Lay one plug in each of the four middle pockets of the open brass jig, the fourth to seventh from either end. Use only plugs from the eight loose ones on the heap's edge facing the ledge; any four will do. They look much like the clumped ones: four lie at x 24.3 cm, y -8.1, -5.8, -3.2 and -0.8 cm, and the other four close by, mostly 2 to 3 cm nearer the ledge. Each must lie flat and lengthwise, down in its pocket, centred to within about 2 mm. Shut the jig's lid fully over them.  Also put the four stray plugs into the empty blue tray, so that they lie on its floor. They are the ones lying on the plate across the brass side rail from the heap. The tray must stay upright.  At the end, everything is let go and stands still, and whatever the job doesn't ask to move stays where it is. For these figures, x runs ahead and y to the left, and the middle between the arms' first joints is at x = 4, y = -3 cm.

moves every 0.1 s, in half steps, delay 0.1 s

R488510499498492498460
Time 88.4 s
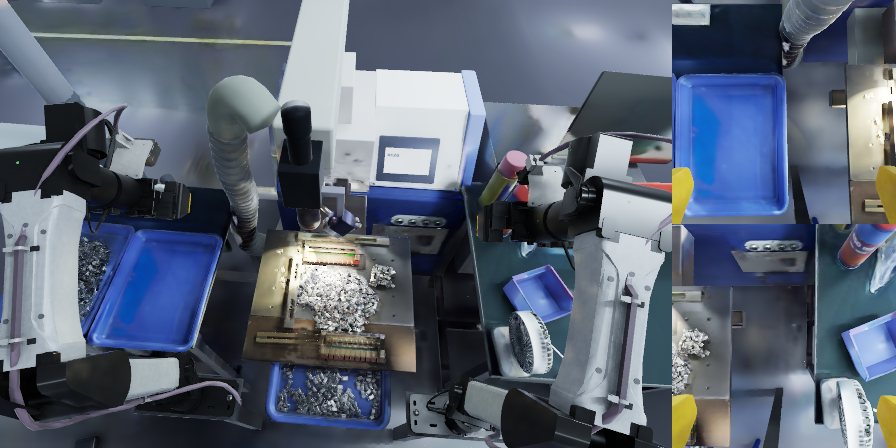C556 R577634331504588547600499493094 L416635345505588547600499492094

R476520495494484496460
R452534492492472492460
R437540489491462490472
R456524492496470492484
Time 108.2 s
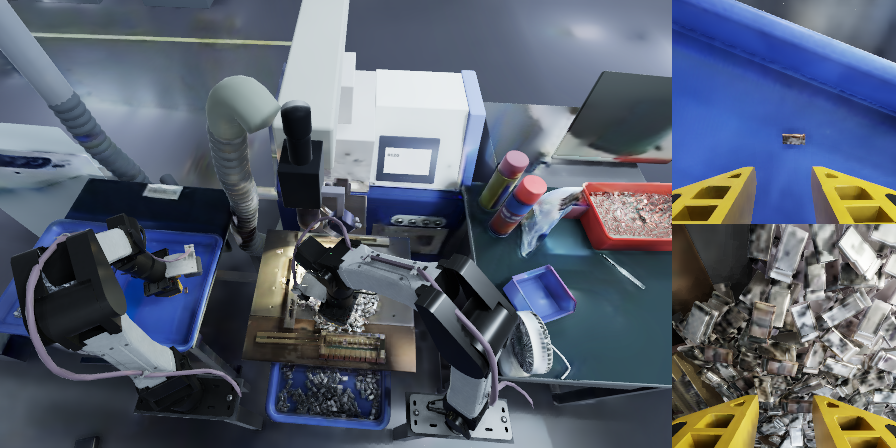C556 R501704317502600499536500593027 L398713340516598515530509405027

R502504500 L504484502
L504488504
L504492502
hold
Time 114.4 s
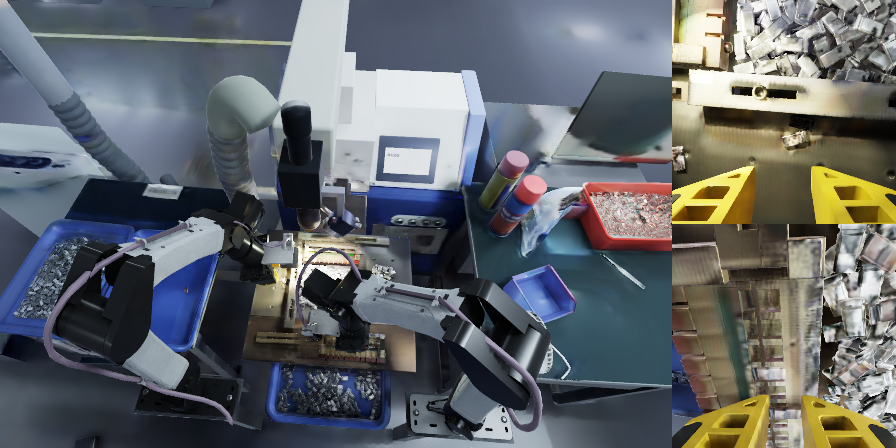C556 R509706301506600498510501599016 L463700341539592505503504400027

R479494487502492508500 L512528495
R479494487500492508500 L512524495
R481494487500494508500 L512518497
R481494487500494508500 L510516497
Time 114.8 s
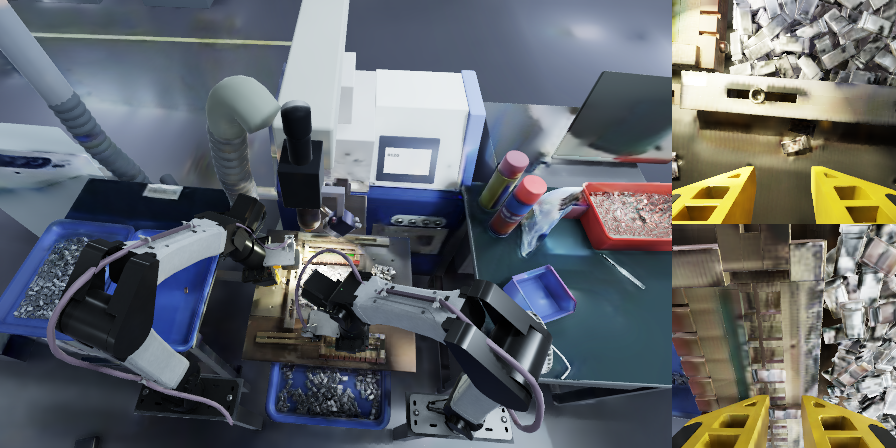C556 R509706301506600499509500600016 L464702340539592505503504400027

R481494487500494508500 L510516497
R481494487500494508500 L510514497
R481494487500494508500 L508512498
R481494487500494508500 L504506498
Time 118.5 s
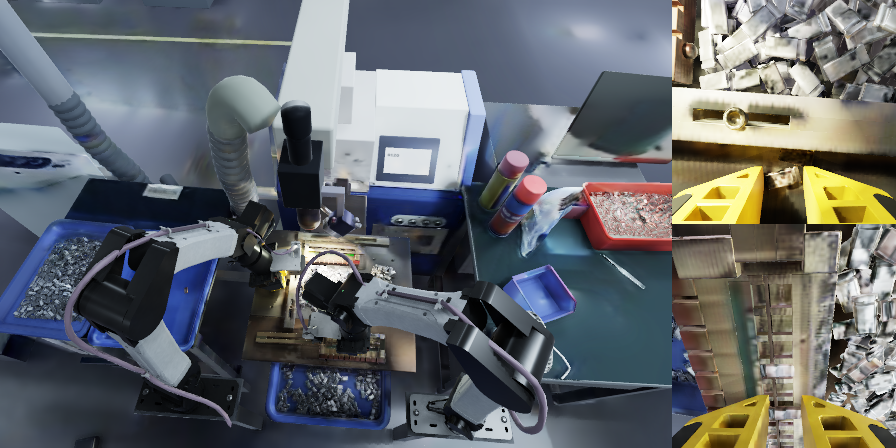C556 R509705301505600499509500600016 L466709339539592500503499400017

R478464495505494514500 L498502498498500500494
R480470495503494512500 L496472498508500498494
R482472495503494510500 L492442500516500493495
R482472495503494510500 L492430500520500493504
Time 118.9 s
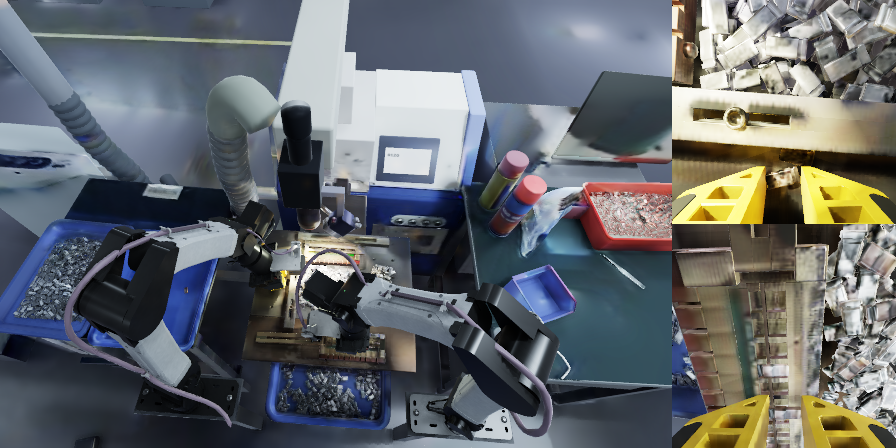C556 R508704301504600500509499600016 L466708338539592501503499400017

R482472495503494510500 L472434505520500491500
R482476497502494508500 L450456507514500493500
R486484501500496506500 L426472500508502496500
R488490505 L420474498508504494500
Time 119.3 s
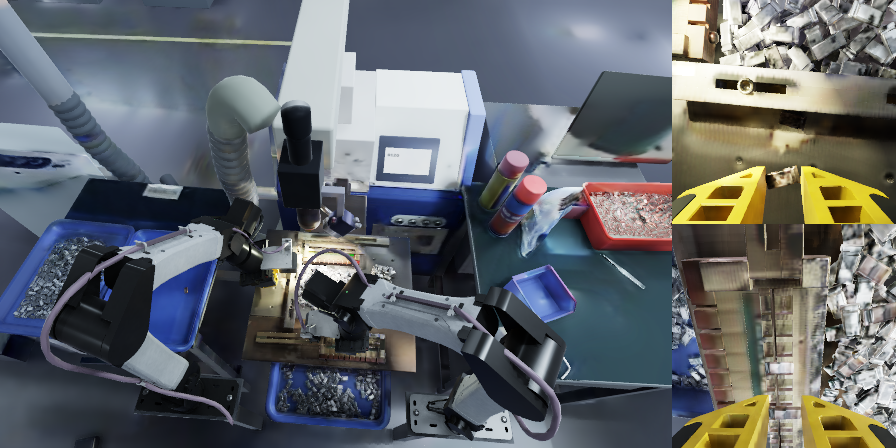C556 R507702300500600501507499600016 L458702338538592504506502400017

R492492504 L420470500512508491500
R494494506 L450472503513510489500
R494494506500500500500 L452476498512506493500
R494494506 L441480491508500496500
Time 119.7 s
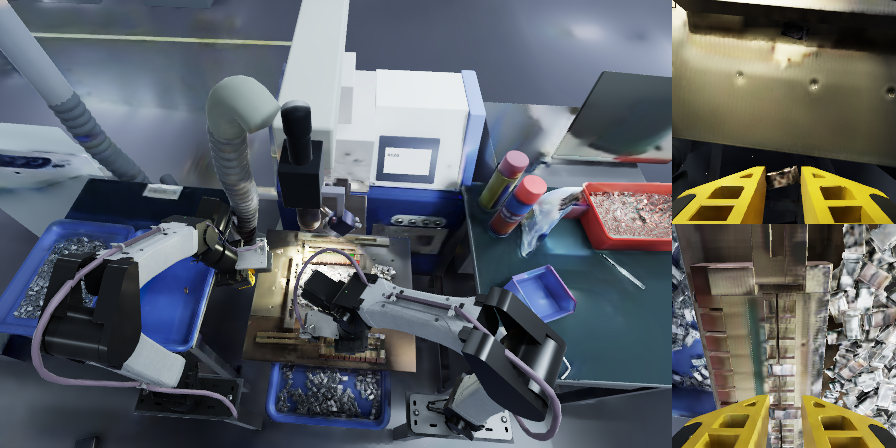C556 R507702300500600501507499600016 L447702338538592505506503400017

R496496506 L423482490506494500500
R502502504 L446482499510498497500
R504504502 L446486497508498502500
R504504502498500496500 L435492491506494506500
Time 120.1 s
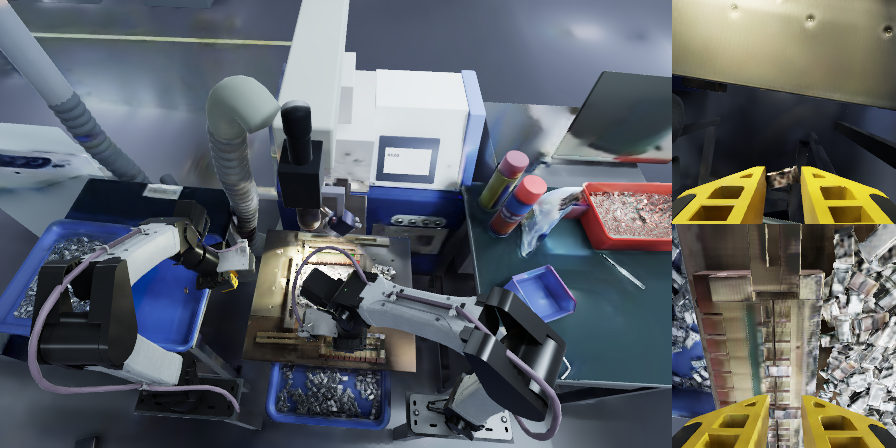C556 R506701301499600501506499600016 L437702336537593505511501401017

R502506502 L417496488504490508500
R502506502 L439494491506494506500
R502506502 L437496491506494508500
R500504502500500498500 L431498488502492508500
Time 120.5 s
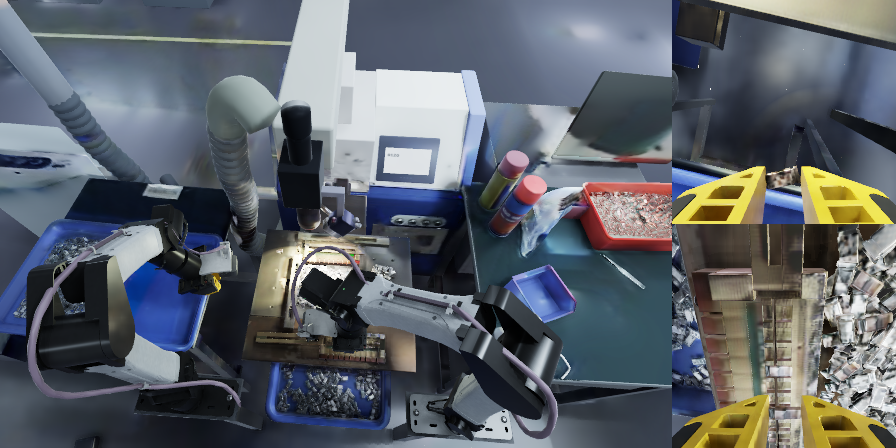C556 R506701301500600500506500600016 L426703334533594505517500402017

R502506502 L413502482501488512500
R502504502 L437500489502494508500
R500504502 L439510489501494510500
R502506502 L433520487499492510500
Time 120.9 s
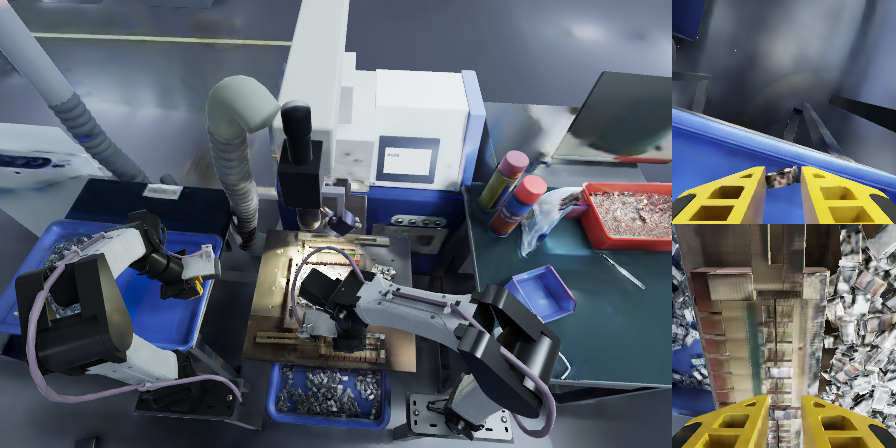C556 R506702301501600500506500600016 L415704332528596506524499403017

R502508502 L417526484497486512500
R502506500 L441518489499492510500
R502508500 L452532494502498506500
R500508500 L456548498506502504500
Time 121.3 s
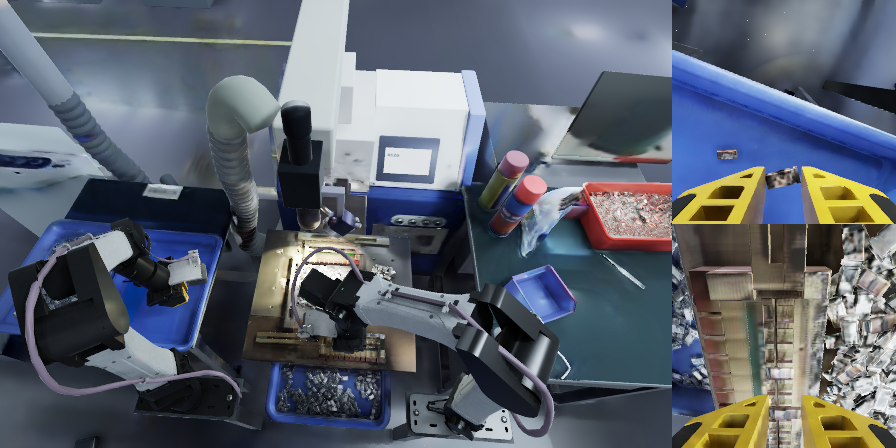C556 R506702301501600500506500600016 L405709330523597504531496405017

R500510500 L454564492
R500510498 L465562490
R500512498 L476556495
R502512498 L486532497
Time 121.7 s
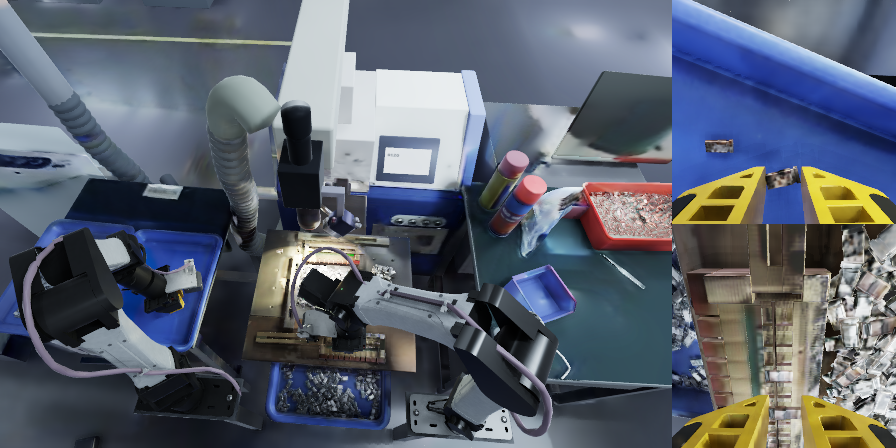C556 R506703301501600500506500600016 L400721329523597504531496405017

R504514496 L492510498
R504514494 L492496502504500500514
R506514494 L490496505506500502510
R506514492 L490494505506500502505
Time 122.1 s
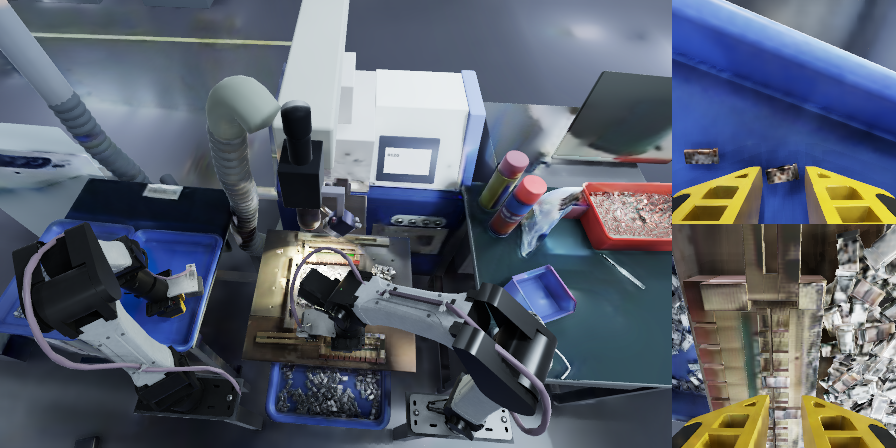C556 R505703301500600500506500600016 L400723328523597502530495405028

R505514490 L490494505506500502500
R507514490 L492476502510500503500
R507514490 L494462504514500505500
R507514490 L496452508516500507500
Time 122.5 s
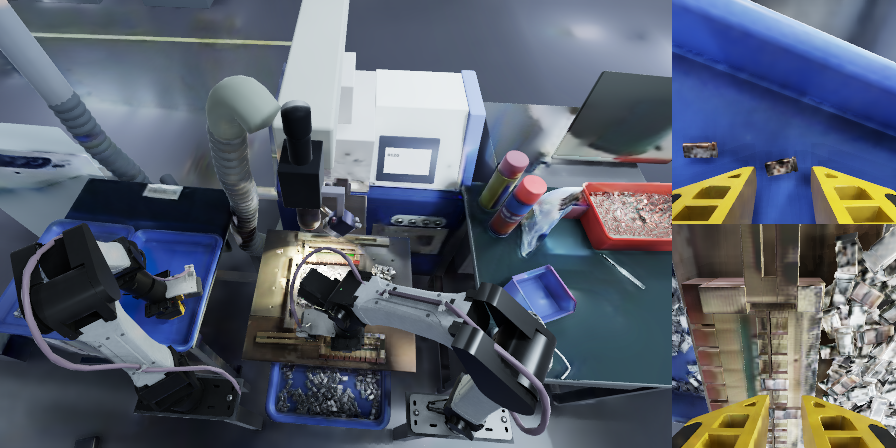C556 R505703302500600500506500600016 L399722328522597505530498405027

R507514490 L498454508514500507500
R507512490 L502462502510500505500
R506508494 L504470498508500504500
R504504498 L504472500506500502500
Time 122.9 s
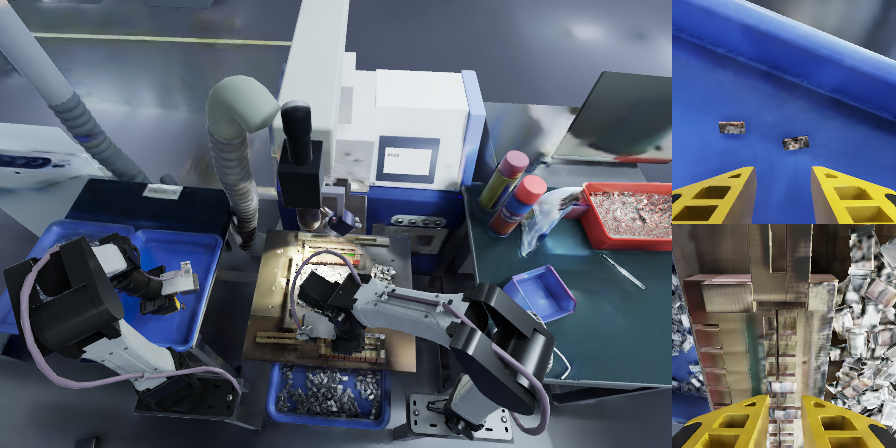C556 R506705300501600500506500600016 L398716329518598512530506405027

L504474500506500502500
L502474500508500502500
L502472502508500504500
L504478500
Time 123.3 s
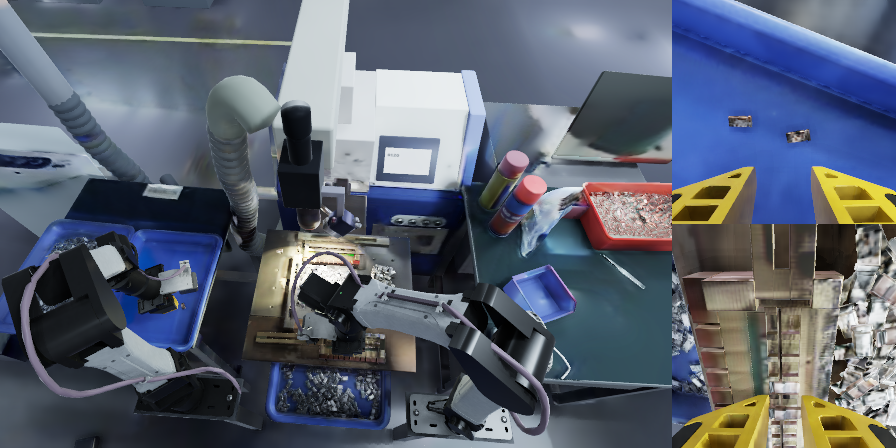C556 R506705300501600500506500600016 L398713330516598514530509405027

L504486500
L504490498
L504492498
L504492498
L504492498
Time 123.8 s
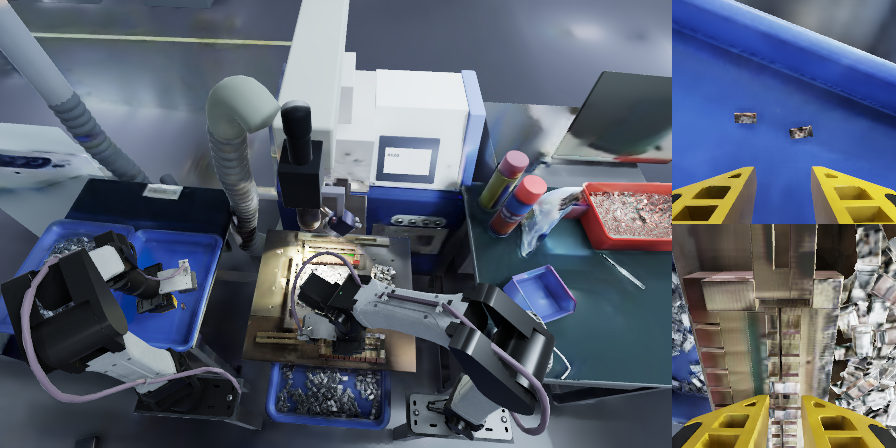C556 R506705300502600500506500600016 L398712330516598515530510405027

L504492500
L502494500
hold
hold
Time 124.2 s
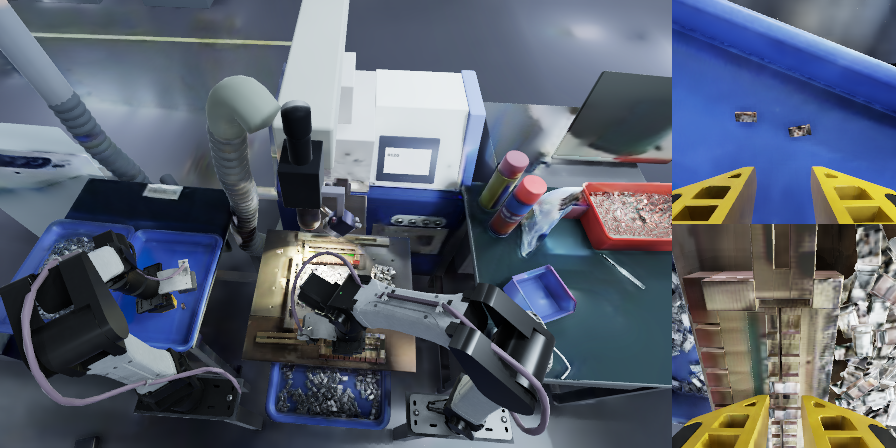C556 R506705300502600500506500600016 L398711329515598516530511405027

hold
R500500500498500498514
R500500500498500498512
R498500500500500500506
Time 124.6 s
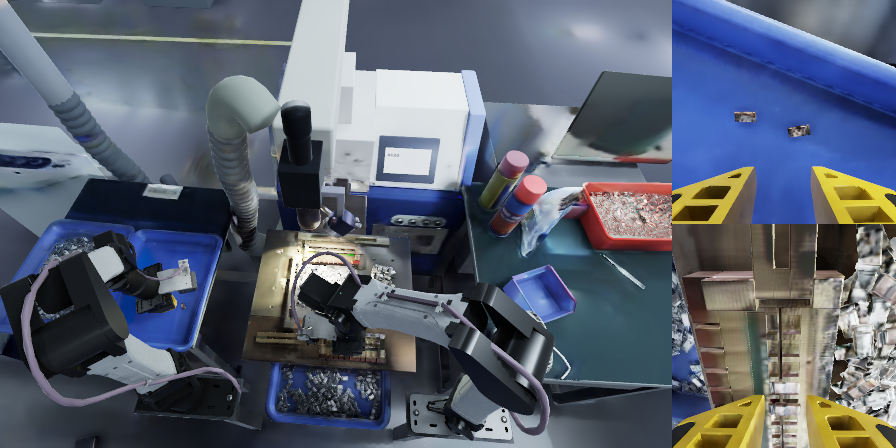C556 R506705300502600499506501600028 L398711329515598516530511405027

R498496502
R498496502
R498496502
R498496502
R498496502
R498466502504500508500
R498436502511500515500
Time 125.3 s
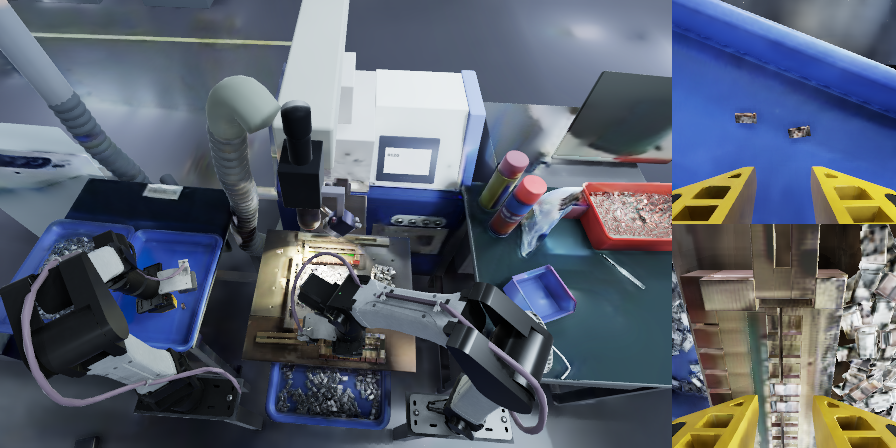C556 R506705300502600499506501600027 L398711329516597516530511405027

R483440527509508516500
R471462552504516508500
R462488570498524498500
R466498578496530494500
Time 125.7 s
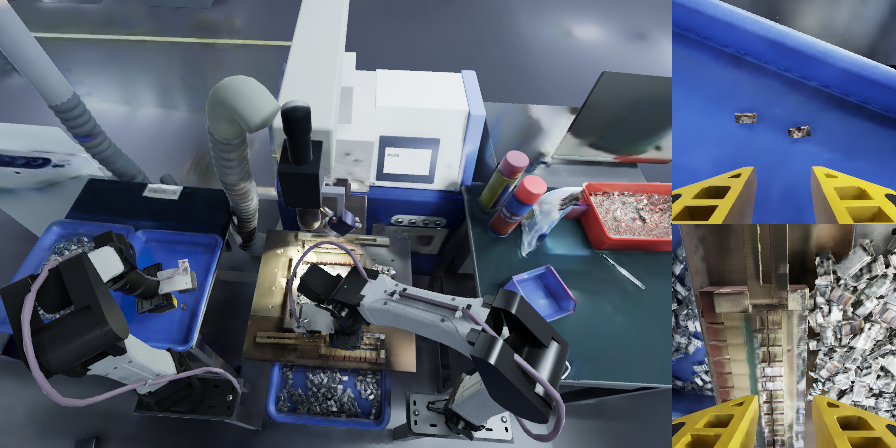C556 R502698305498600502510498599027 L398711329516597516530511405027

R470498574496530494500
R473496565498526496500
R481510551498520498500
R490520537498516500500
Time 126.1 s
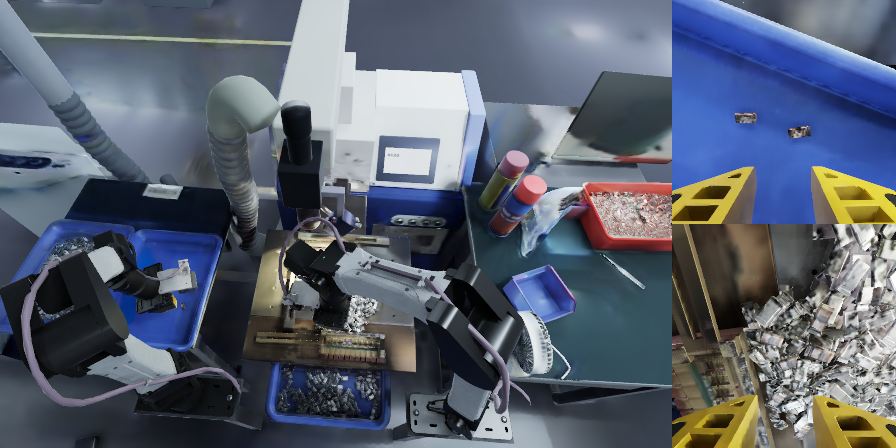C556 R497698314501600500522500598027 L398711329516597516530511405027

R495524526498512498500
R495520524500510500500
R491516526502510502500
R493514524502508502500
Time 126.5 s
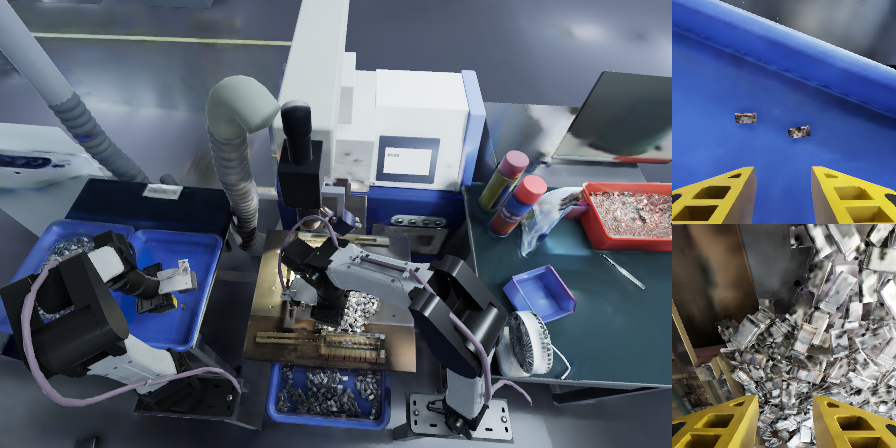C556 R497702315503600498525501597027 L398711329516597516530511405027

R495514520502508502500
R497516518502506502500
R499516518502506502500
R503514514500506502500
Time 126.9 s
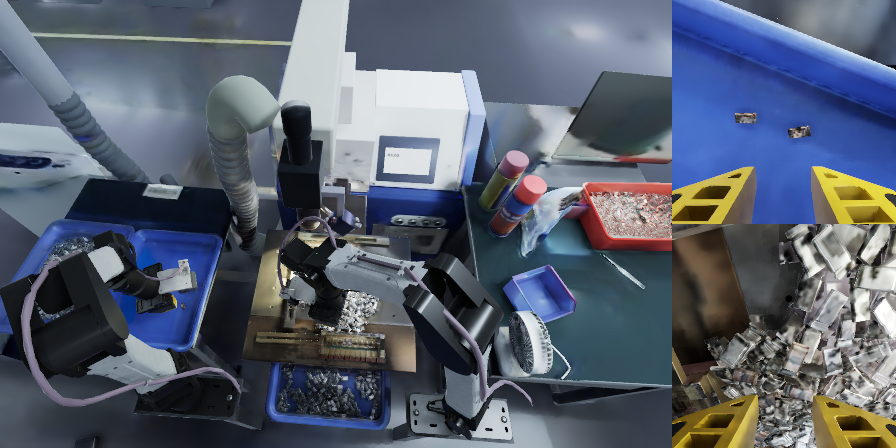C556 R495704317502600499525501597027 L398711329516597516530511405027

R505512512500506500500
R507510510
R508510508
R508510508
R506510508
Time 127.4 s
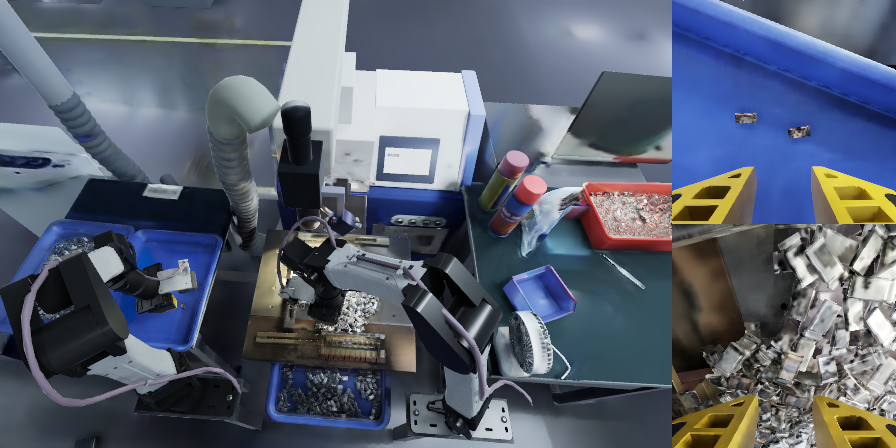C556 R495704317501600500526500597027 L398711329516597516530511405027

R508510506
R506508502
R504504500
R504504498
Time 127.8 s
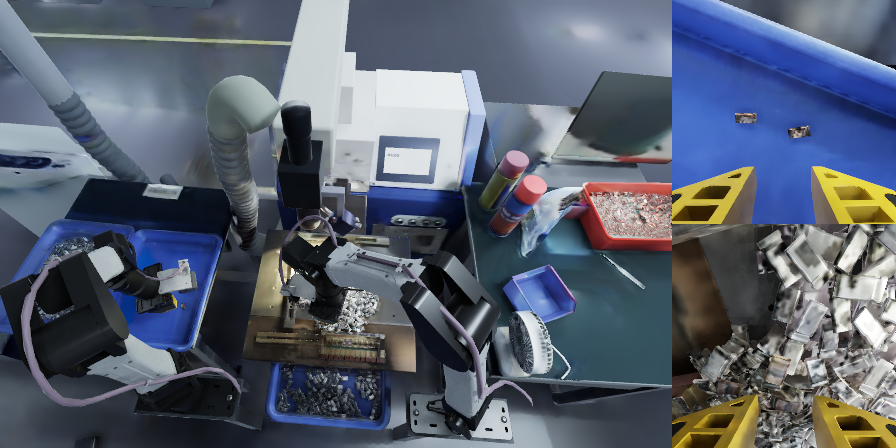C556 R496705318502600499528500596027 L398711329516597516530511405027

R502502498
hold
hold
R502502500498500500483 L518488499500502498500
R502502500498500500483 L534476498500506496500
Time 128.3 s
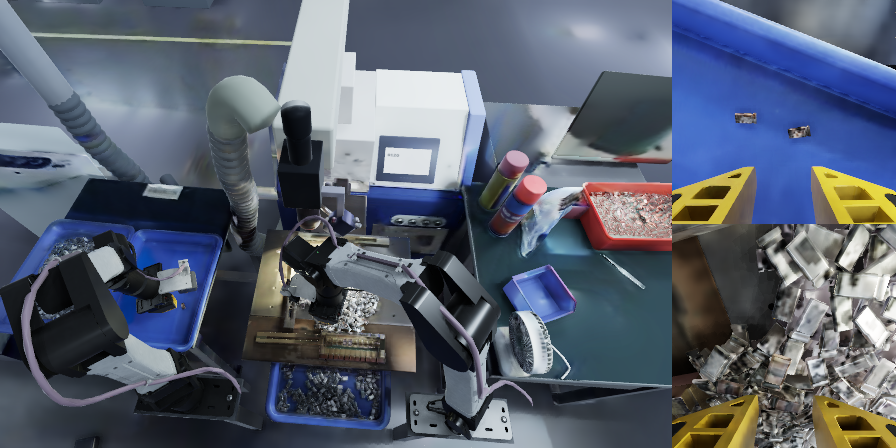C556 R496705318502600499528500596018 L398711329516597515530510405027

R500500500500500500493 L552460499500510494500
R500500500500500500494 L568454504500512492500
R500500500500500500494 L565452509502510494500
R500478500504500504494 L565454519504510494500
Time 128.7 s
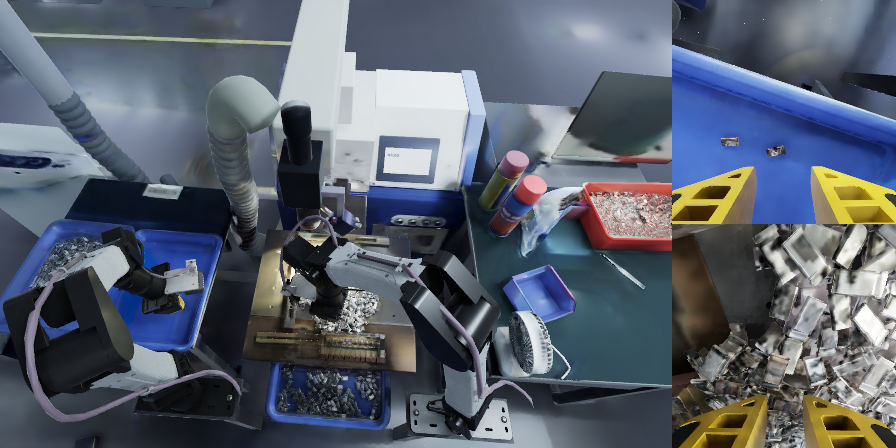C556 R496705318502600499528500596017 L408705326521597511524506403027

R500458500509500510504 L569452524506510494500
R500442500513500513500 L568454529506510494500
R502444496511494513500 L572456534506508492500
R504456494509490510500 L578462536506508492500
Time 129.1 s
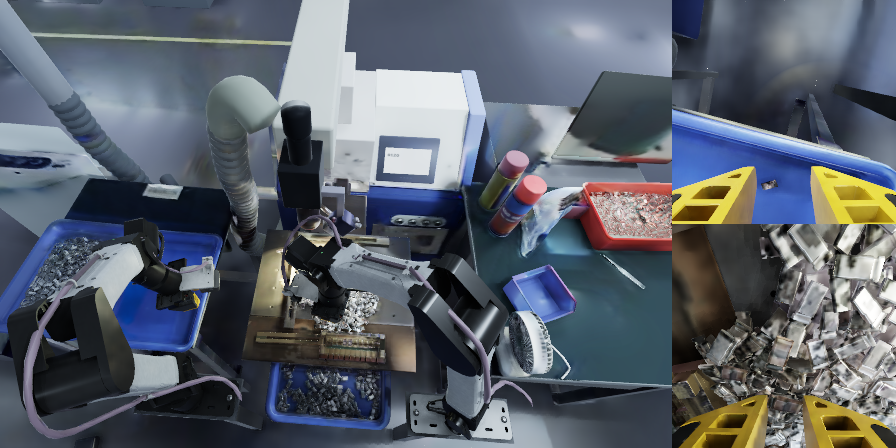C556 R497701318499600502528499596017 L420700326525596509516505401027

R509474488504486504500 L578466534504508492500
R515482479502478502500 L580470536504508492500
R521480473502470502500 L584474538503508490500
R521476473502468502500 L584480538501506490500
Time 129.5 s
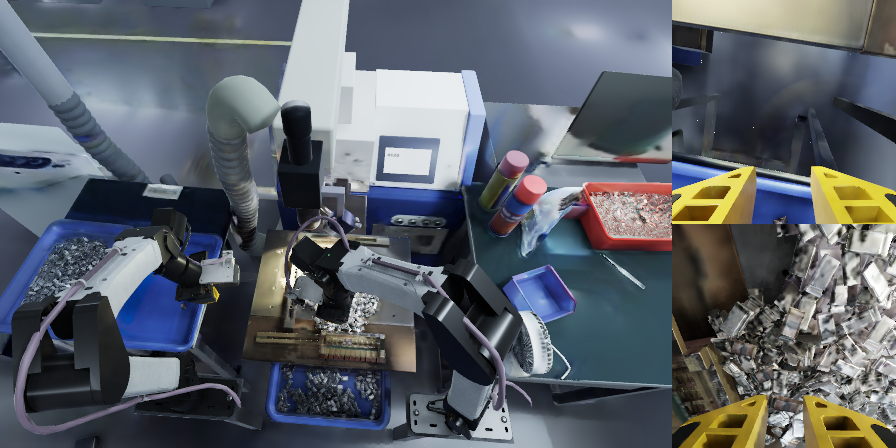C556 R500701315500600501522499598017 L432696329529595507508504400027

R521476471502464502500 L586486538499506490500
R520478467502462502500 L588488542499506490500
R522480467502464502500 L586486542501508490500
R520480465502462502500 L588486540501508490500
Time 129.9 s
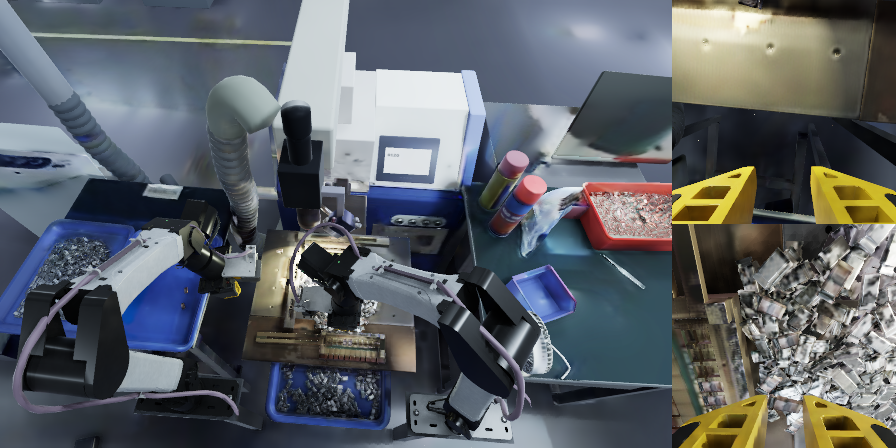C556 R505700311500600500508500600017 L445696332533594503502502400027

R520482463500460500500 L592486539501508488500
R518484463500462500500 L592488539499508488500
R514490465500464502500 L582502534499506490500
R508496468502468502500 L570514528502504492500
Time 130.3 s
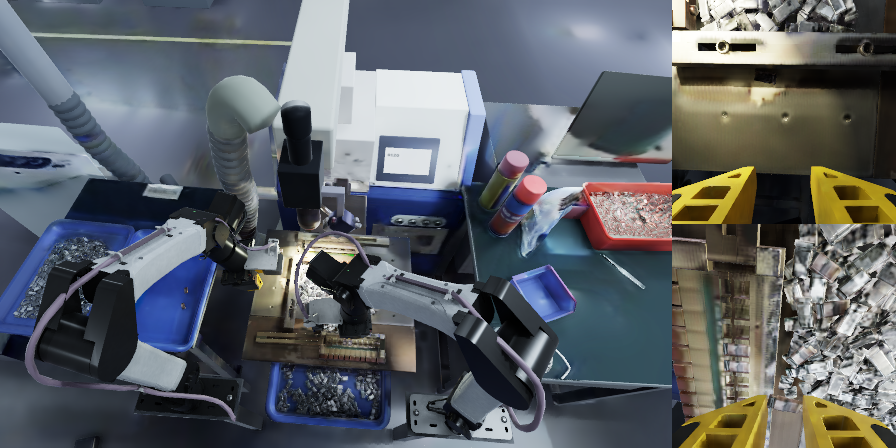C556 R510700306502600499493501600017 L458695335537593500497502400027

R503498472502472502500 L557520523500504494500
R499498476502476502500 L549518520
R495494484504480504500 L543516518
R491496488504484506500 L537512518
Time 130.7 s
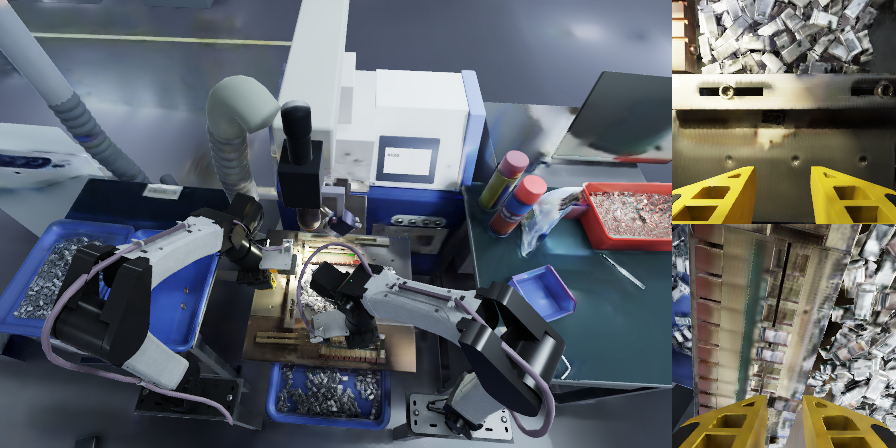C556 R512703302505600497484504599017 L463699336538592499495501400027

R488498491504488506500 L529512517
R488500491504490506500 L523516513
R488502491504492506500 L521520511
R489504489504492504500 L518524505
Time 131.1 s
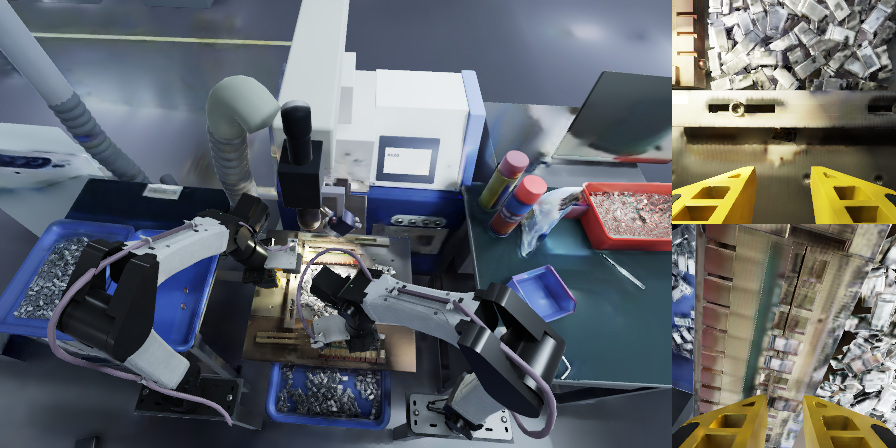C556 R512705301504600498481503598017 L465701338539592501496503400027

R489502489504494504500 L518524501
R490498493502494504500 L516522497
R490494495502496504500 L512518495
R490494495502496504500 L512516495
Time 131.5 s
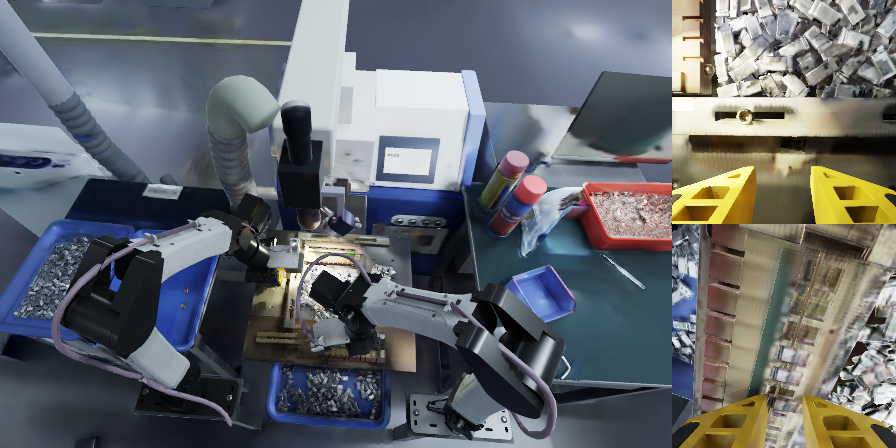C556 R511706301504600498480502598017 L466702339540592501496503400027

R490494495502496504500 L512516495
R490494495 L512516495
R490494495502496504500 L508512496
R492494494 L504506498
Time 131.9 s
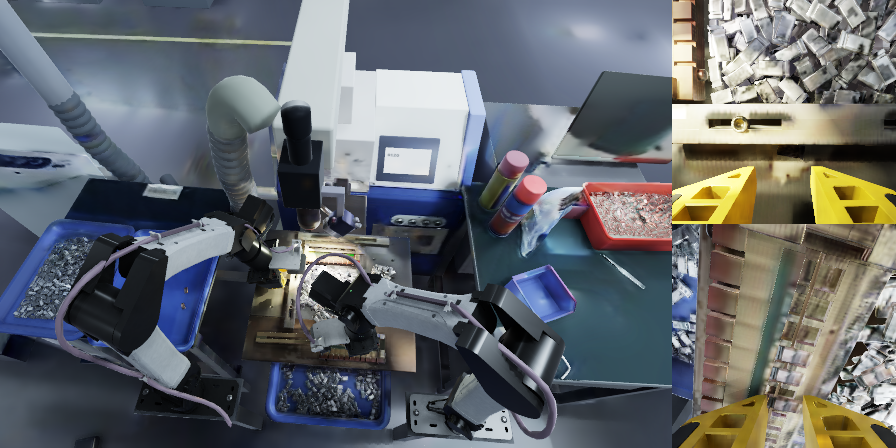C556 R511706300503600499479502598017 L467703338539592500495502400027

R494494496
R496494498
R496494498
R496496500
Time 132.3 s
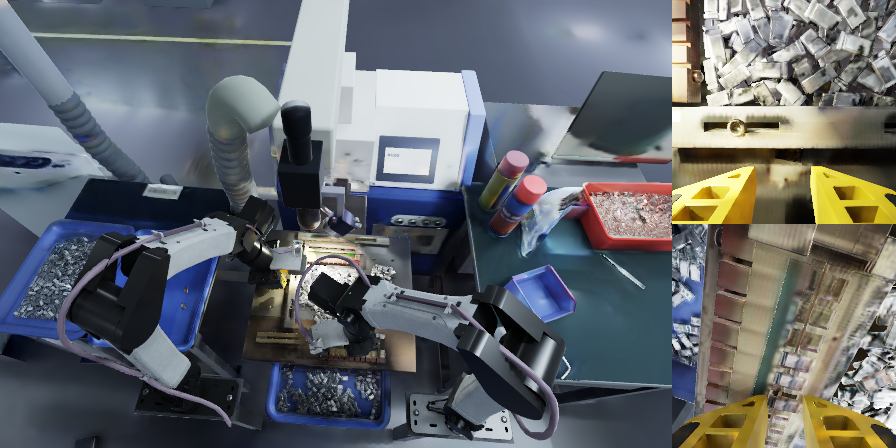C556 R511705300503600500479501598017 L467704338539592500495502400027

R498496500
hold
hold
L502510498
L504516498498502500500
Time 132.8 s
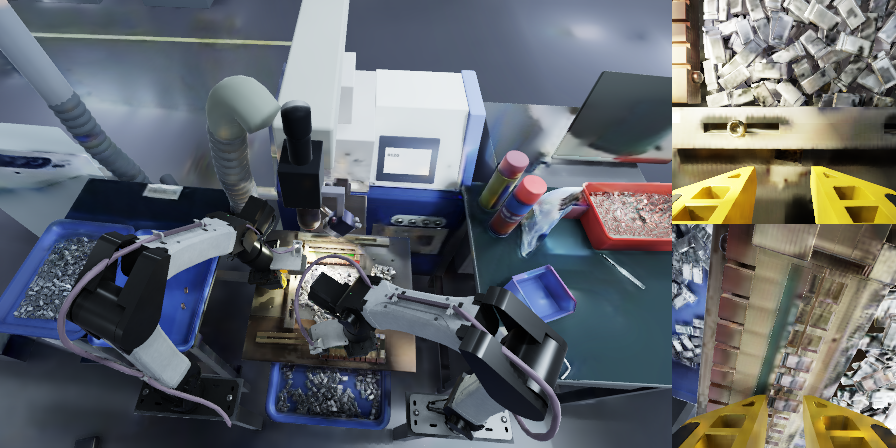C556 R510705300502600499478501598017 L468704339540592500495502400027

L504520494
L502514496
L502512498496500502500
L502512498
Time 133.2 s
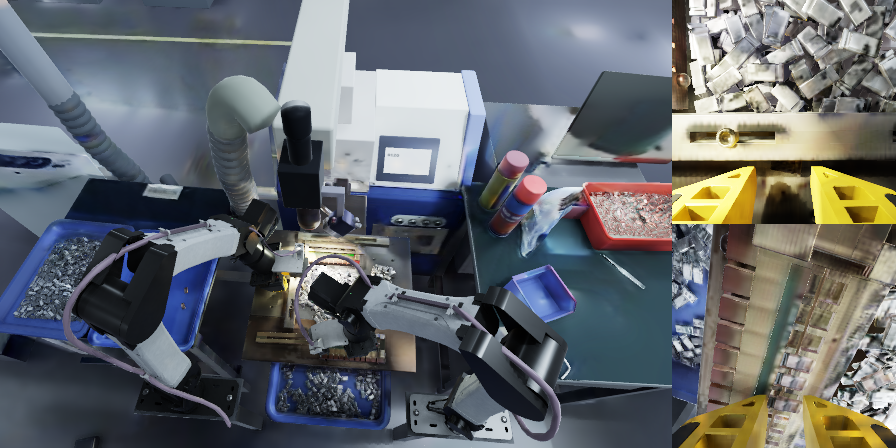C556 R510705300502600499478501598017 L468707338539592498494500400027

L504516500496500502500
L504510502
L502506502
hold
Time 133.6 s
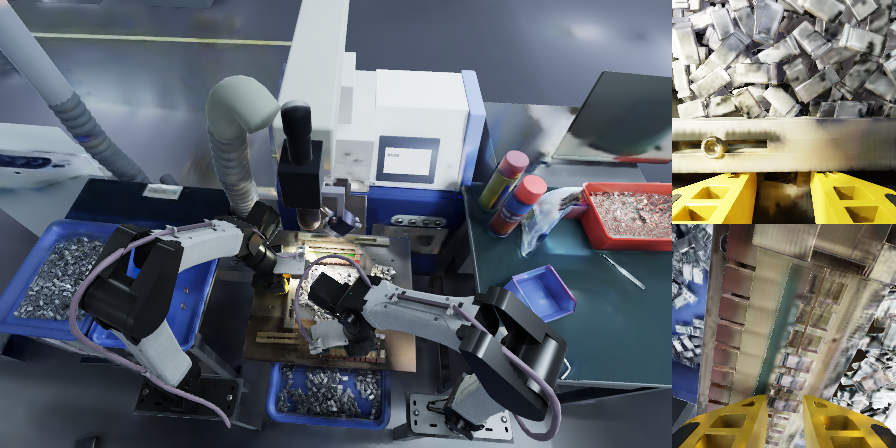C556 R510705300502600499478501598017 L469709337539592496494499400027

hold
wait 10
R498500500500500500514 L500502502500500500484
R498500500500500500510 L500502502500500500484
R500500500500500500505 L500502498498500500492
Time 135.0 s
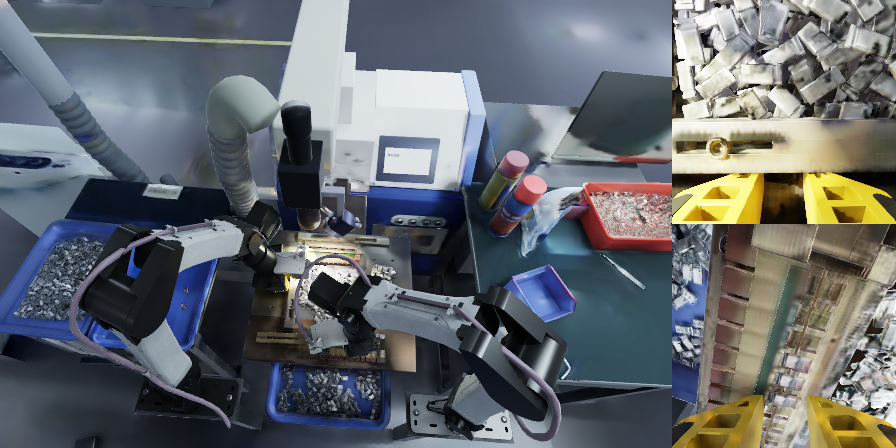C556 R510705300502600500478501598028 L469709338539592497494499400016

L500502500498500500495
L500502498498500500495
L500502500498500500495
L500502500498500500505
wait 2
R500472500506500508500 L496466500508500496500
R500440500511500515500 L492430500520500491500
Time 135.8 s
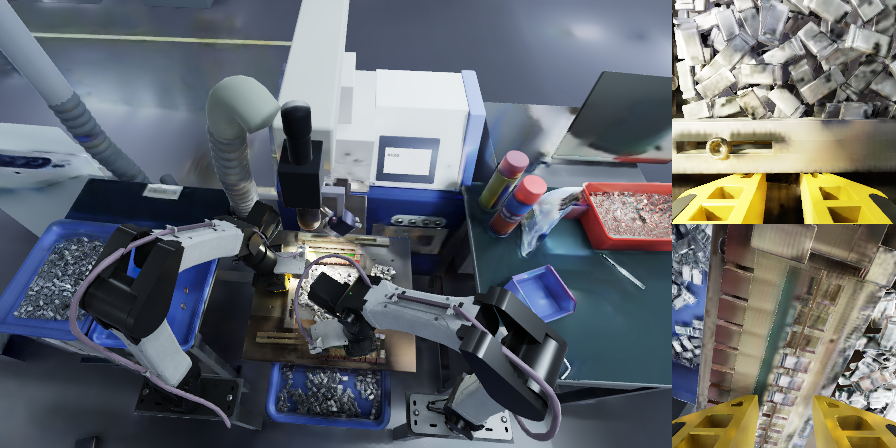C556 R510704300501600500478500598027 L469709338539592497494499400016

R496448504511496513500 L468428500518500491500
R492474506504492506500 L444438503516500493500
R491500511500486496500 L420466502508500496500
R491506511498482494500 L408480501506502498500
